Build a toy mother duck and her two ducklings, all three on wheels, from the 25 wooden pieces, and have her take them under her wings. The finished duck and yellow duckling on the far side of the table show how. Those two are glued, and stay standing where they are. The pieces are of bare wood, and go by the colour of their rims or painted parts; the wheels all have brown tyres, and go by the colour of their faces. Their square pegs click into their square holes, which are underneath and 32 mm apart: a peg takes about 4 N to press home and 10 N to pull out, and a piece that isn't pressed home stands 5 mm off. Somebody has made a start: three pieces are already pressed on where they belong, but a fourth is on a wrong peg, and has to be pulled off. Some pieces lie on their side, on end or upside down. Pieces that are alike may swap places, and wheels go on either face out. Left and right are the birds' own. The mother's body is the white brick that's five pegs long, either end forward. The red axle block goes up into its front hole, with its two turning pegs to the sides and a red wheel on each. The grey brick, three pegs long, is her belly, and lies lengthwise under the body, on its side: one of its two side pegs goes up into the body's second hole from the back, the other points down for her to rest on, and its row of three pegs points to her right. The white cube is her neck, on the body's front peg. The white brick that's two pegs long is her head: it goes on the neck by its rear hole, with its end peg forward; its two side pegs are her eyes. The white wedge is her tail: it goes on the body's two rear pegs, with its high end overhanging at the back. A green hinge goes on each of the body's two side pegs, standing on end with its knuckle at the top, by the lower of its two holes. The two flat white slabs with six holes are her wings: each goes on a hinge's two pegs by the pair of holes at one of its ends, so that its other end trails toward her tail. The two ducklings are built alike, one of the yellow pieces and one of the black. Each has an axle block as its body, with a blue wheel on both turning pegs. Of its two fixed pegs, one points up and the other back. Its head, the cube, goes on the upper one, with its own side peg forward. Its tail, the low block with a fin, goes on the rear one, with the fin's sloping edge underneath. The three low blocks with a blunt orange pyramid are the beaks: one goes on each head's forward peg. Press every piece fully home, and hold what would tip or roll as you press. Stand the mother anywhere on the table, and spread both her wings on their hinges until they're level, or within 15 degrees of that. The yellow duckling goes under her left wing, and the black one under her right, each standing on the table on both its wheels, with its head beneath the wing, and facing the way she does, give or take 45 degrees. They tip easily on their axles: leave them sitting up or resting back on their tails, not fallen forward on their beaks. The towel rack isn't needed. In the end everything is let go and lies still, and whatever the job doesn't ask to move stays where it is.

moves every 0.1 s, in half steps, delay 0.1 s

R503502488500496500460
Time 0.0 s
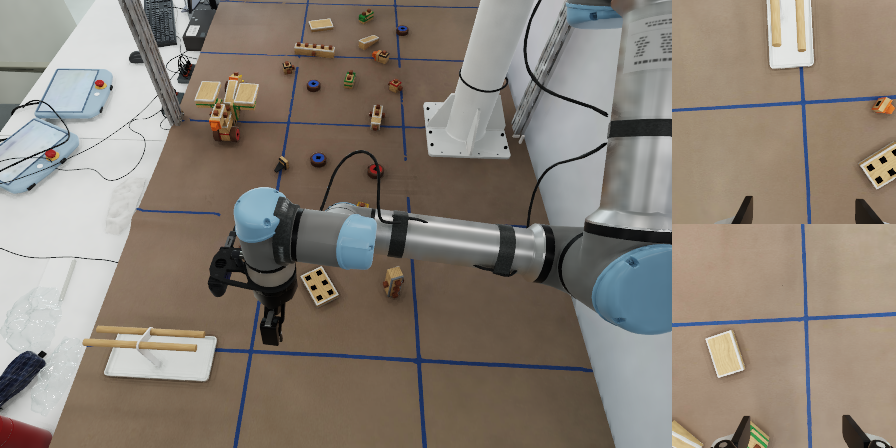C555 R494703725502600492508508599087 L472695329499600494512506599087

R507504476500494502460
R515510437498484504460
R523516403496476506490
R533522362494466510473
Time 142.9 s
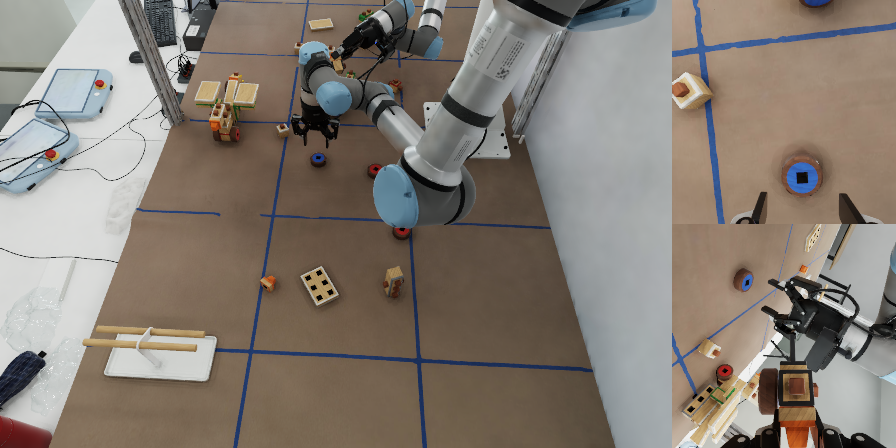C555 R495695539426516435523415453031 L483736489500600500599500483065

L502508500
L504506500
L504504500
L504504500
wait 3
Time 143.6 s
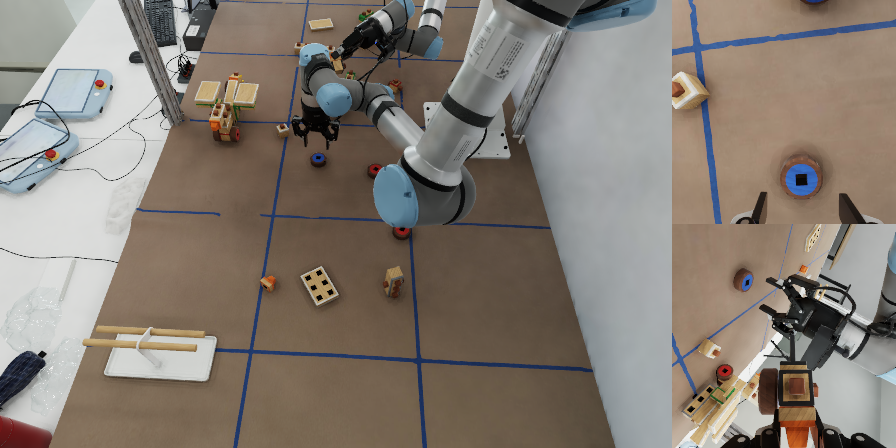C555 R495695539426516435523415453031 L483737489500600500598500482065

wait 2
L500508498
L500518498502502500500
L502534498
L502550498
L502560498
L502566498
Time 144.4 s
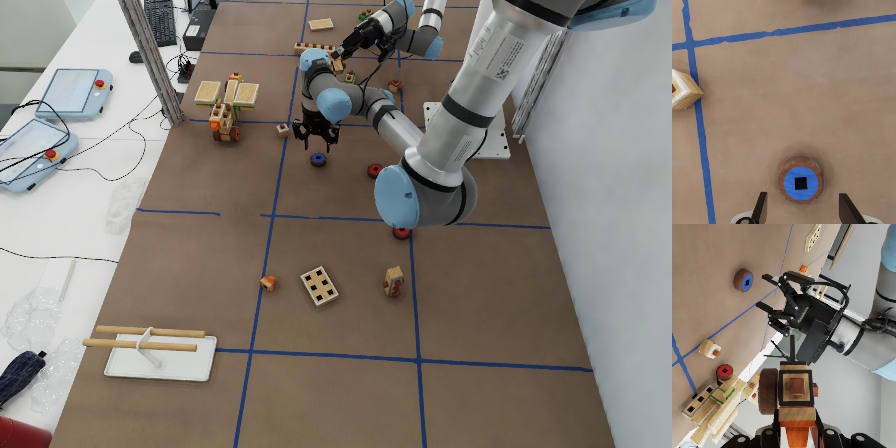C555 R495695539426516435523415453031 L484742488500600500598500482065

L500562500
L500556500
L500544502
L500534504
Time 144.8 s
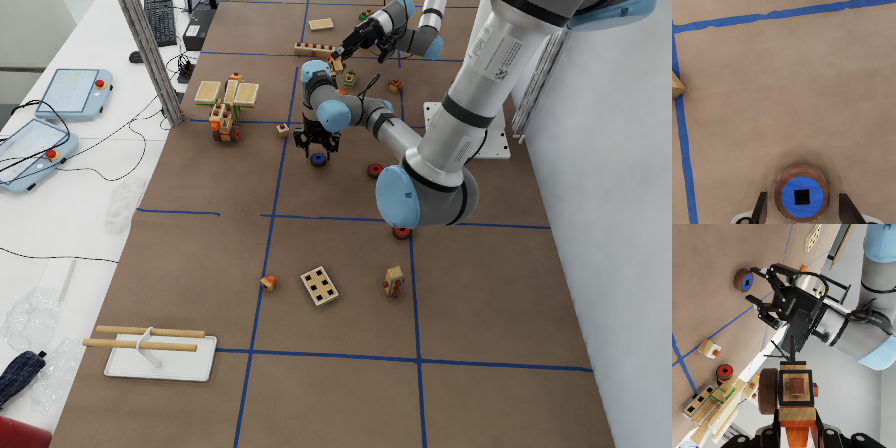C555 R495695539426516435523415453031 L484748488500600500598500482065

L500522504
L500514504
L498508504
L498504504
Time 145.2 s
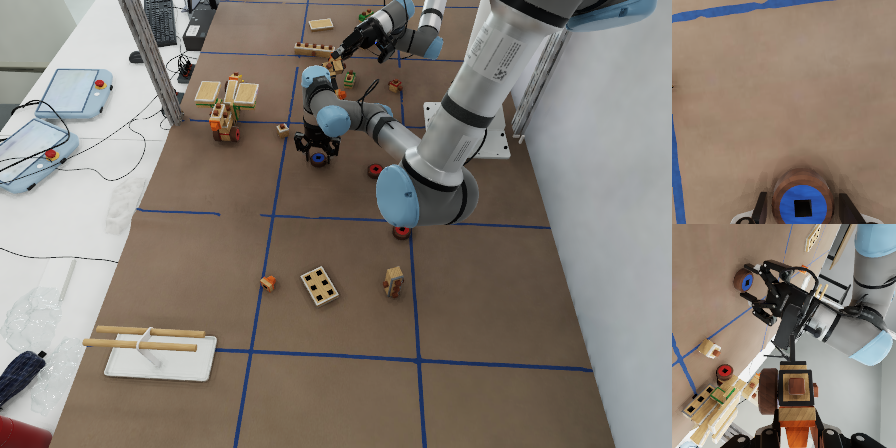C555 R495695539426516435523415453031 L484752488500600500598500482065

L498500504500502500460
L498498504500502500460
L500498504500502500460
hold
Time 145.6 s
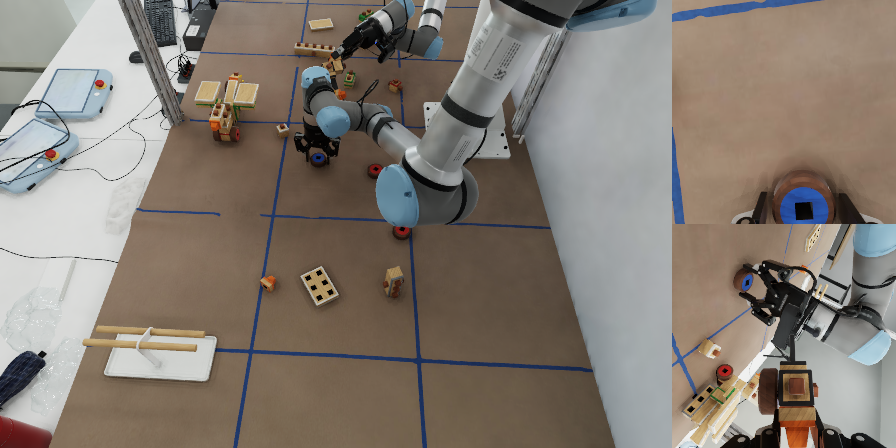C555 R495695539426516435523415453031 L484752488500600500598500481052

L500498500500500500460
L500500500500500500460
L500500500500500500460
L500494500
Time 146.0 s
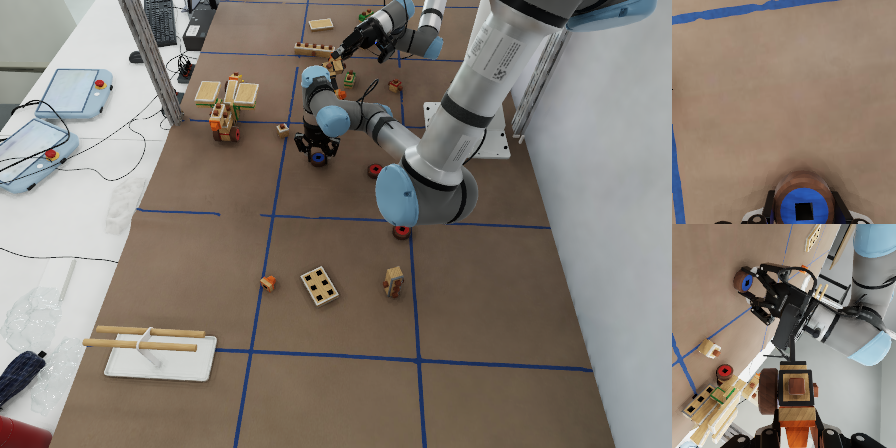C555 R495695539426516435523415453031 L484752488500600500598500481052

L500488500
L500468500
L500448500500498500490
L502418504504484498490
L502392508506472494490
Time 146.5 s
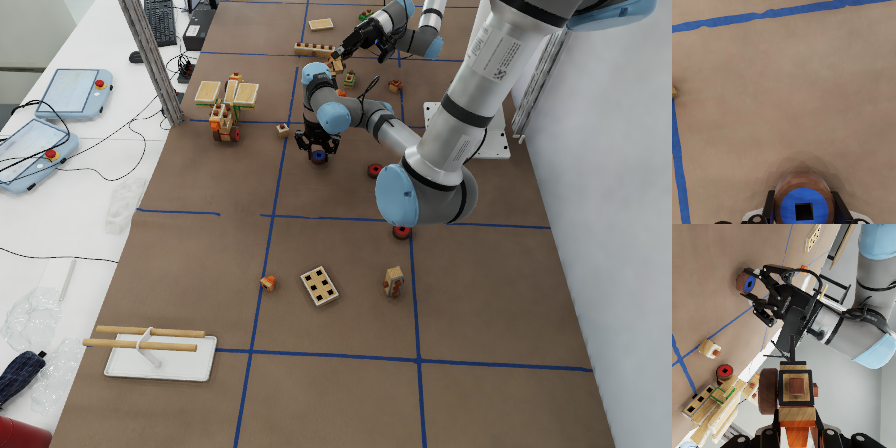C555 R495695539426516435523415453031 L484749489500600500598500481052

L509364522511446487490
L512342533515426483490
L516332545521404479490
L519328555523390477490
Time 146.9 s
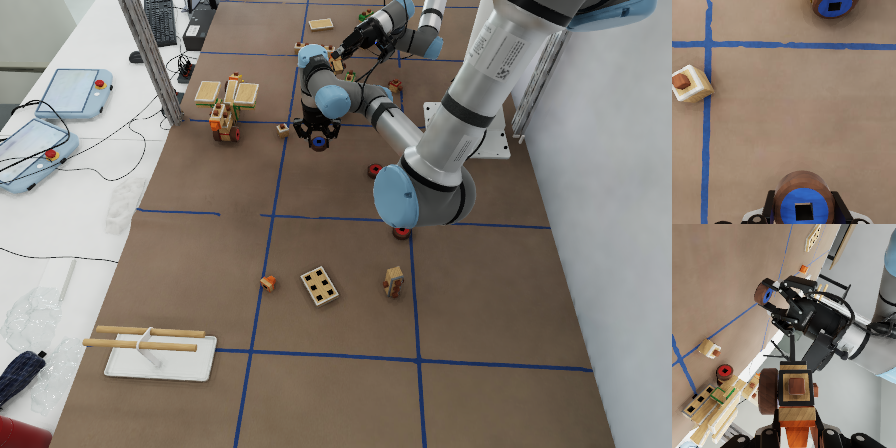C555 R495695539426516435523415453031 L485732492505600506600495504052

L521336561527380475490
L521344563527376473490
L521356563527374471490
L521366565529372471490
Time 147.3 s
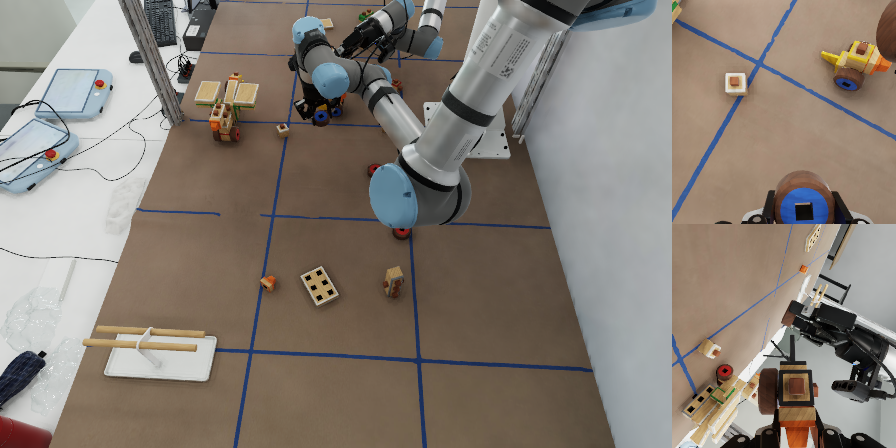C555 R495695539426516435523415453031 L488715498508598518588484545052

L521378563529372471490
L521386563529372471490
L521396563529372471490
L521404563529372471490
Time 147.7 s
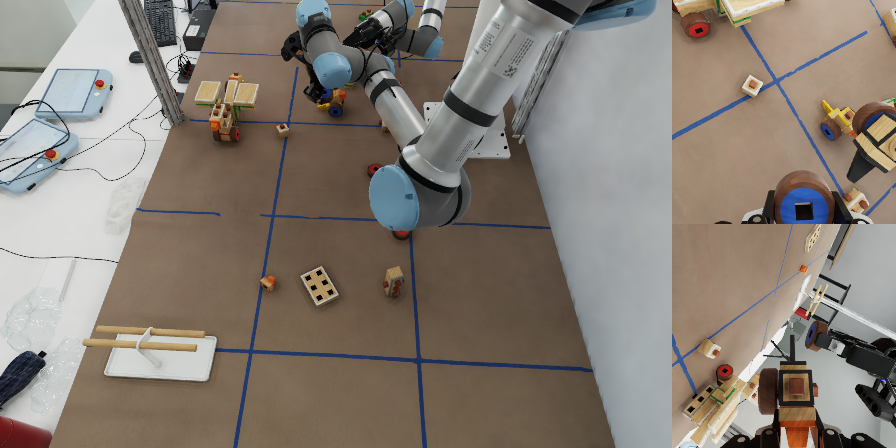C555 R495695539426516435523415453031 L490700506506594534551468580052

L519416561529372471490
L521426563529372471490
L519440565529372471490
L519450567529372471490
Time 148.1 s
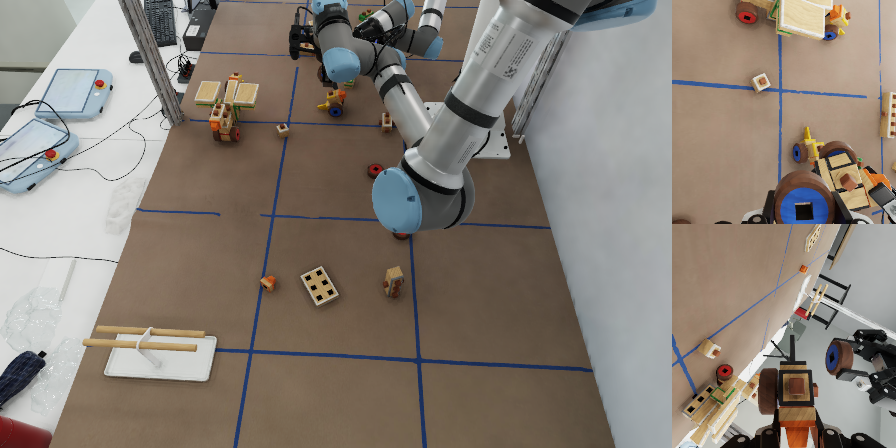C555 R495695539426516435523415453031 L492689514495589545499455589052

L513474569527382475490
L509496570525392477490
L503510560519422483490
L498520548513448489490
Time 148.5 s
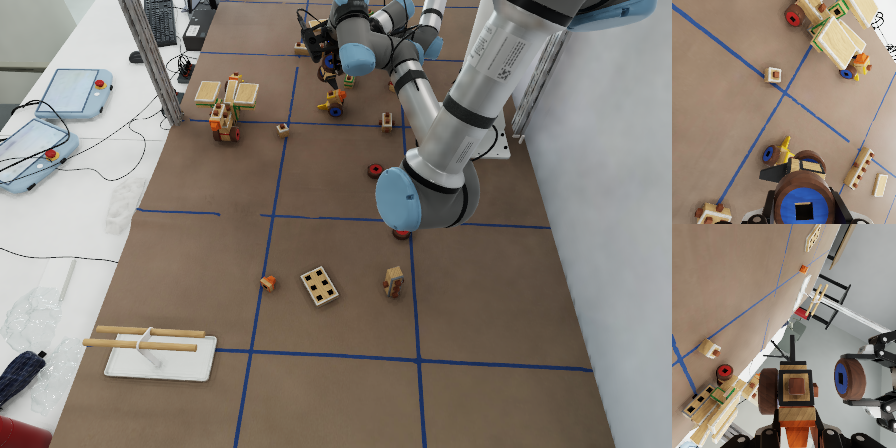C555 R495695539426516435523415453031 L494686522481586548452449572052

L496520532508470494490
L495520520504484496490
L497514512502492498490
L498508508
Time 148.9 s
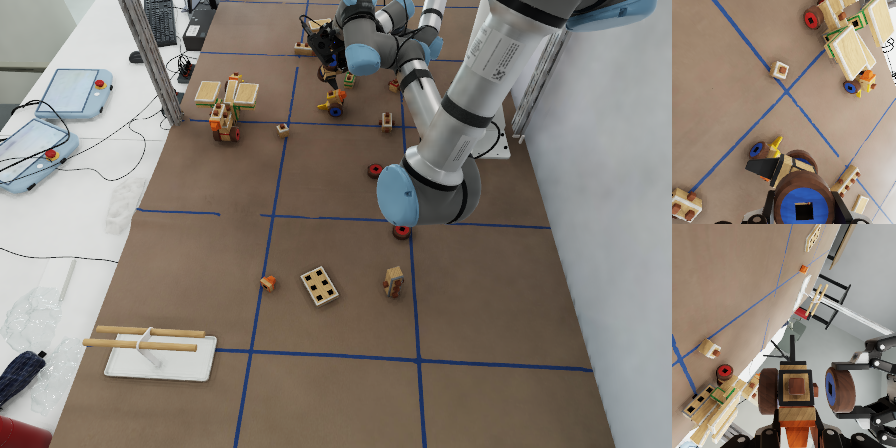C555 R495695539426516435523415453031 L494688527476585548439449560052

L498504504
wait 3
L500502502
L500504502
L500506504
L500506504
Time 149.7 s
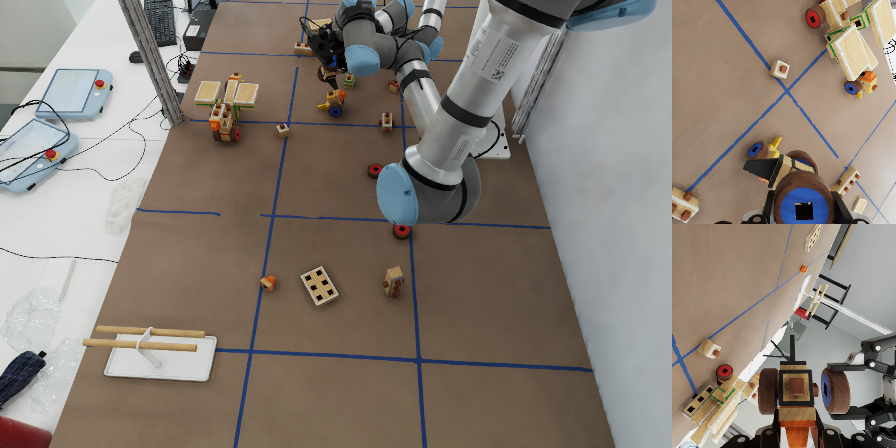C555 R495695539426516435523415453031 L494689527476584548438449559052

L500506504
L500506504
L500506504
L500504504
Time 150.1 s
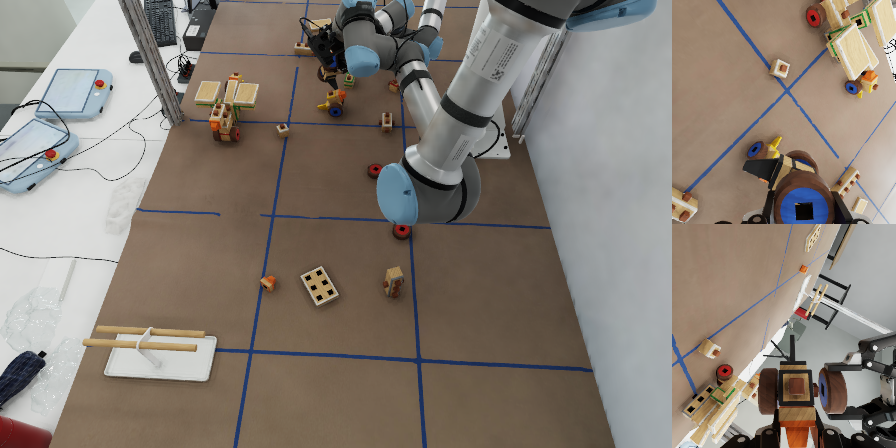C555 R495695539426516435523415453031 L494690528476584548438449559052

L500504504
L500504504
L500504502
L498506502
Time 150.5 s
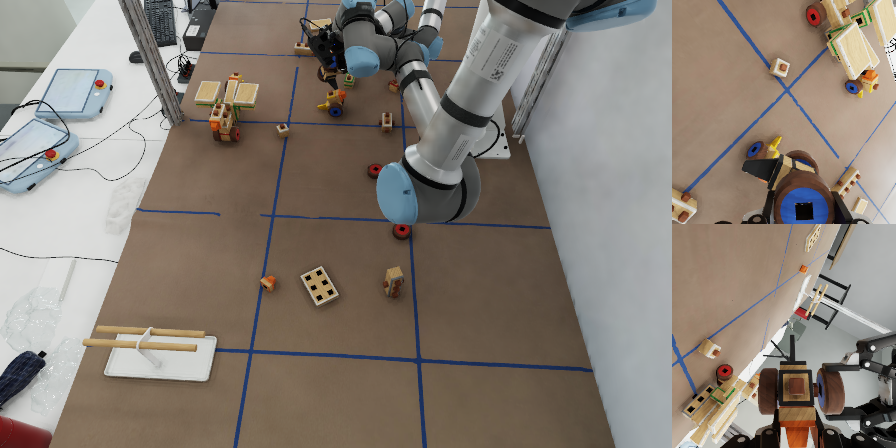C555 R495695539426516435523415453031 L494690528476584548438449559052

L498506502
L498506504
L498506504
L498506504
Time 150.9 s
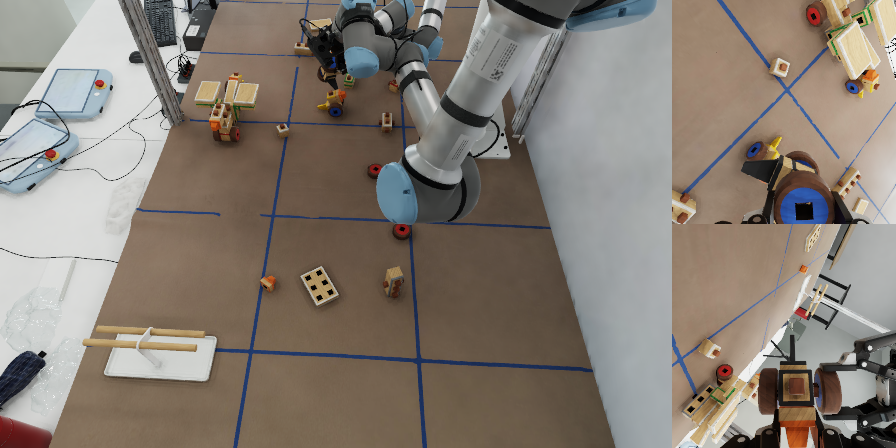C555 R495695539426516435523415453031 L493691529476584548438449559052

L498506502
L498506502
L498506502
L498506504502502500490
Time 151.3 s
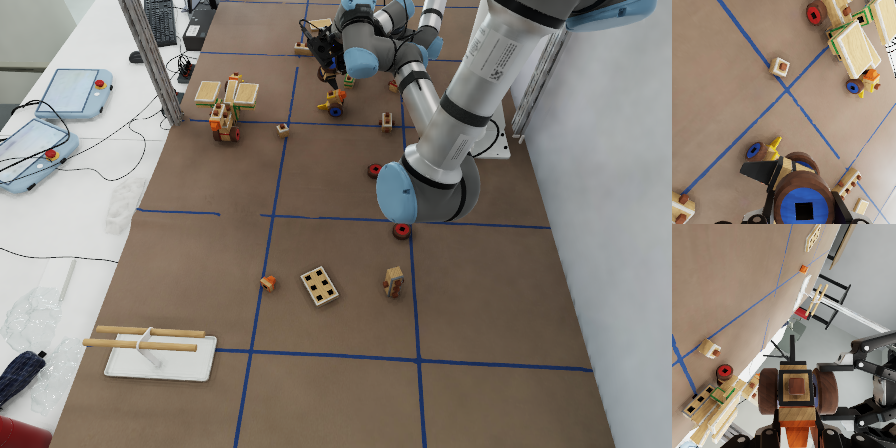C555 R495695539426516435523415453031 L493692529476584548438449559052

L498506504
L498506504
L500506504
L500506502
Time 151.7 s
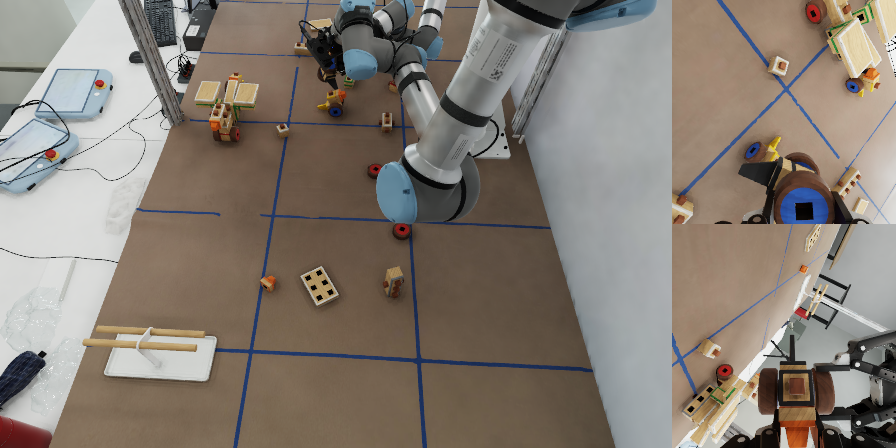C555 R495695539426516435523415453031 L493693530476584549438448559052

L500506502
L500506502
L500506502
L500506502
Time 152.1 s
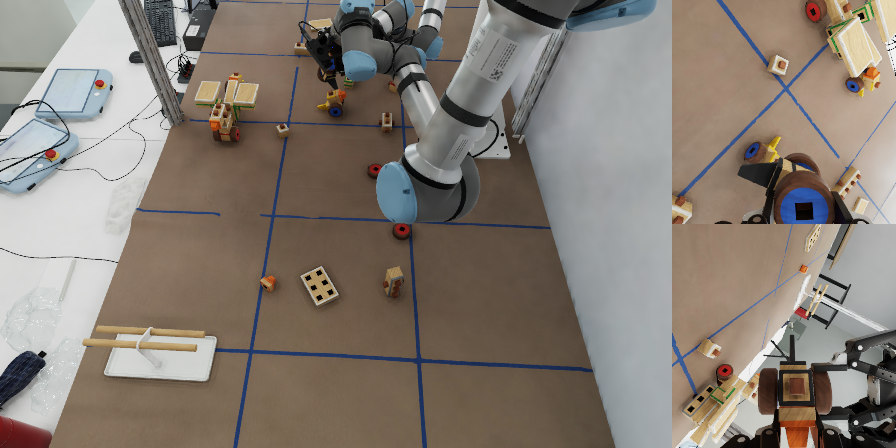C555 R495695539426516435523415453031 L493693530476584549439448559052

hold
hold
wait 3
L500500500500500500514
L500500500500500500514
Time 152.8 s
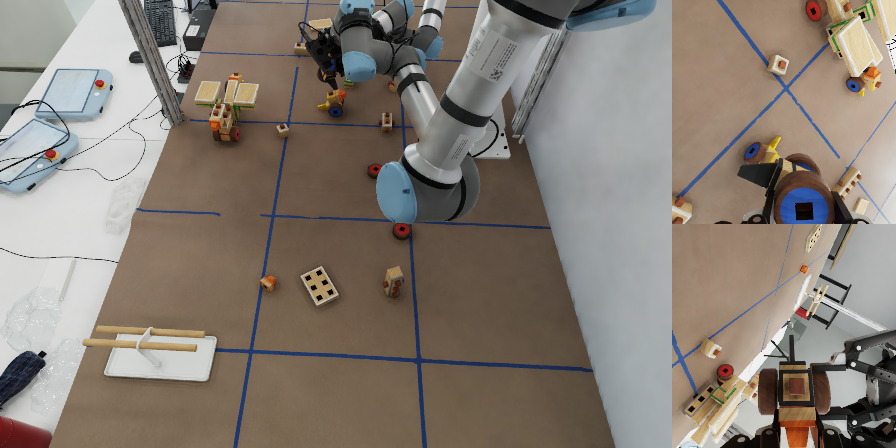C555 R495695539426516435523415453031 L493694530476584549439448559052

L500500500500500500514
L500500500500500500514
L502494498500500500510
L504490494
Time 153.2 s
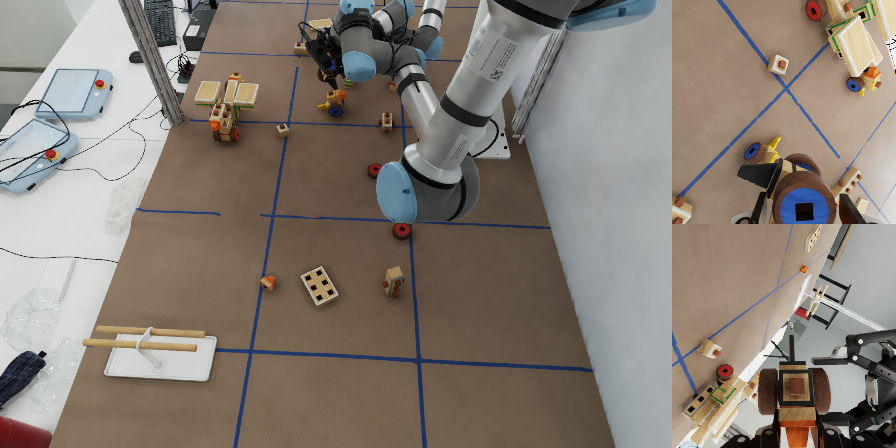C555 R495695539426516435523415453031 L493694530476584549439448559065

L509472484
L513456473
L511438441
L508426414
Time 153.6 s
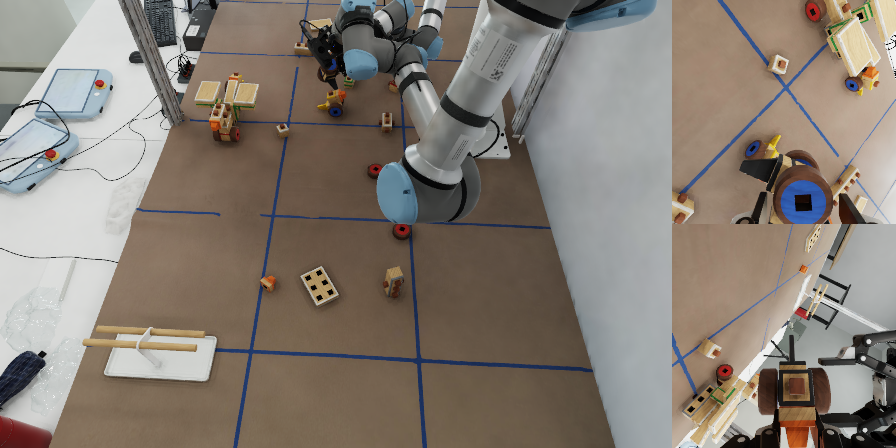C555 R495695539426516435523415453031 L494690529476584549439448559065

R500502496498500492490 L490438370
R502506494493500484490 L474454335
R503514486486504463490 L459476310
R503522480479508443490 L448490298
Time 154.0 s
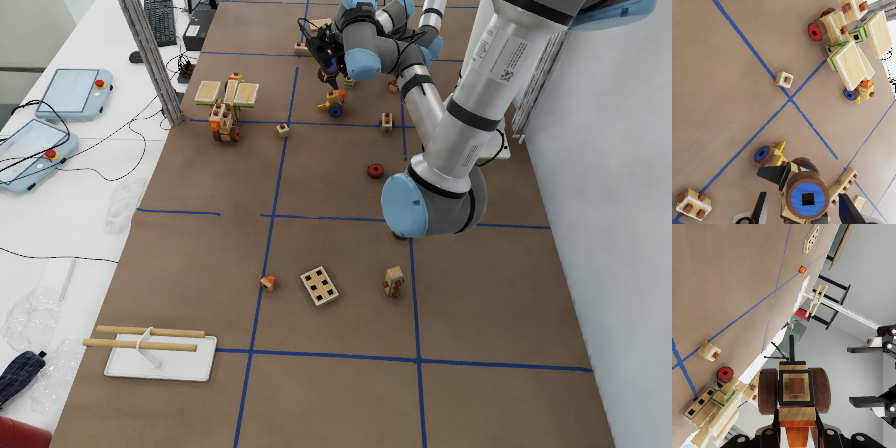C555 R495695538427517434521414454031 L493684516476584549439448559065

R503532474472516419490 L447500312
R504540468467524399490 L452504328
R504544464465536390490 L462504368
R506546464464546384490 L471504399
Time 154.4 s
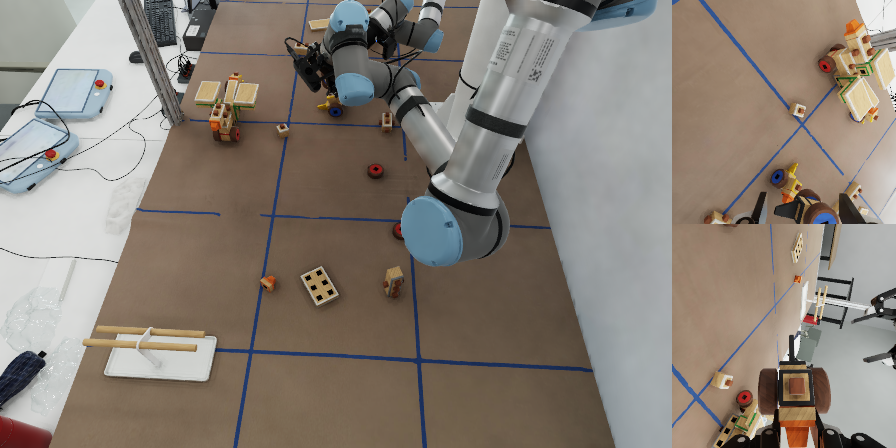C555 R496699534432535435485407465031 L486684491476584549439448559065

R506544464466556383490 L481504433
R508544464468564385490 L488502459
R508542466473574389490 L493502476
R506542468475580393490 L495500486
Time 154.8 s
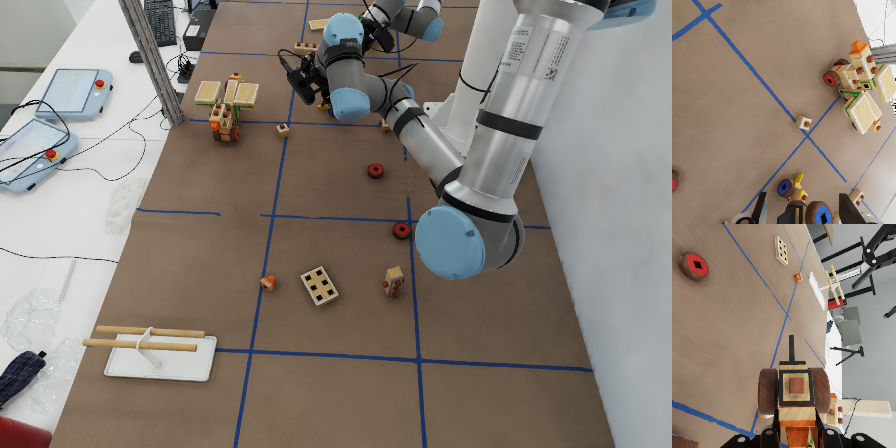C555 R497704530440555442442420483031 L484684484476584549439448559065

R506540468479588397490 L498500492
R506538468481594403490 L498500496
R506536468484600409490
R507536470488604412490
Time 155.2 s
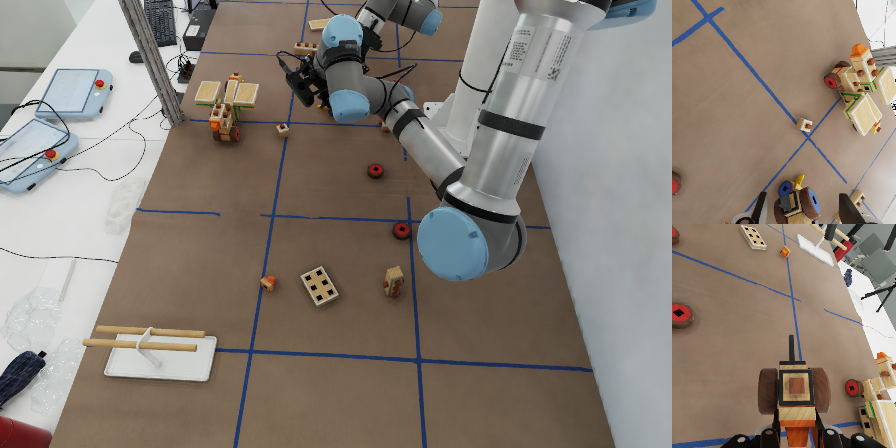C555 R498710525451575455413452516031 L484684483476584549439448559065

R507536470490610418490
R507538472494612422490
R507536472499616428490
R507536472501620434490
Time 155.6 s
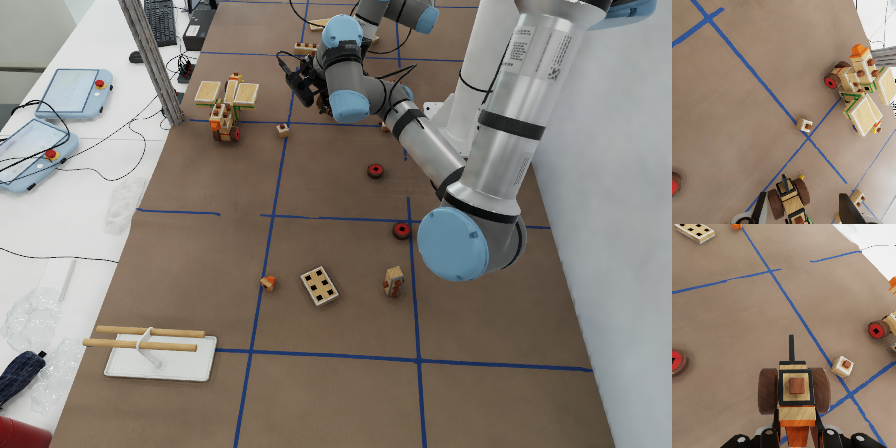C555 R499715520466590473421488560031 L484684483476584549439448559065

R507538472505622440490
R507540472509626445490
R507552472514626449490
R507562472516626455490
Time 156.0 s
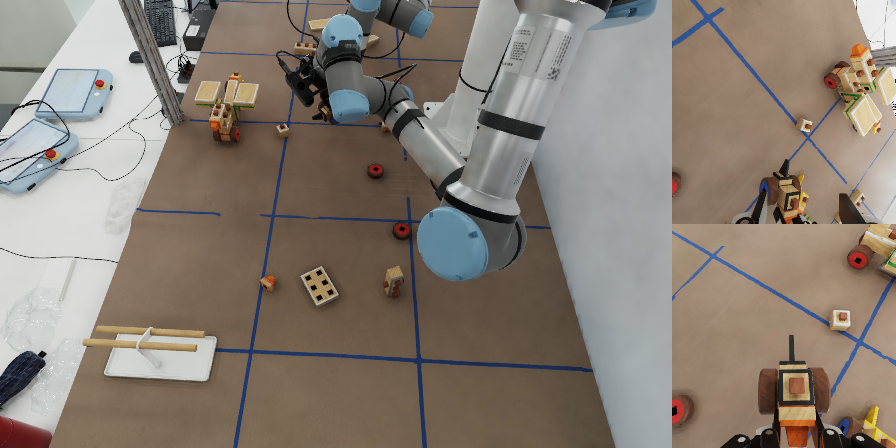C555 R500719517478597487454502589031 L484684483476584549439448559065

R505574478514604465490
R503582484513580475490
R500574490509552486490
R498564496506530492490
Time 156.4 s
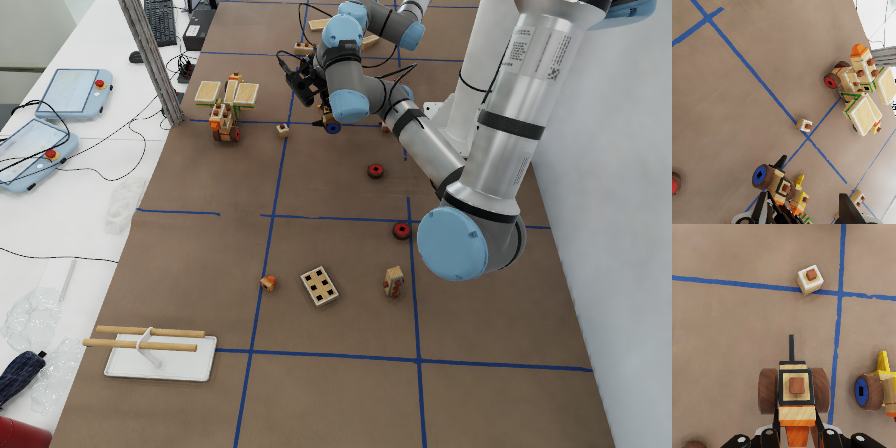C555 R501727514491600499497500600031 L484684483476584549439448559065

R498546498504514496490
R500534500502506498490
R502522500
R502514500
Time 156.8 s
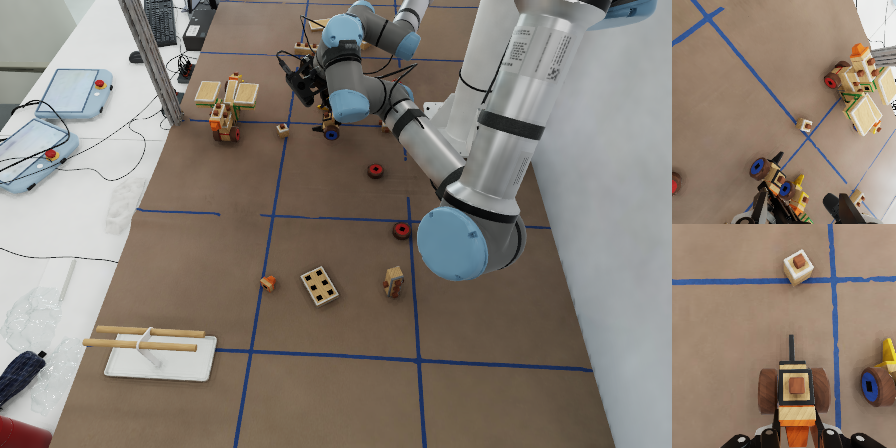C555 R500734514494600502506498600031 L484684483476584549439448559065

R502508500
R502504500
hold
hold
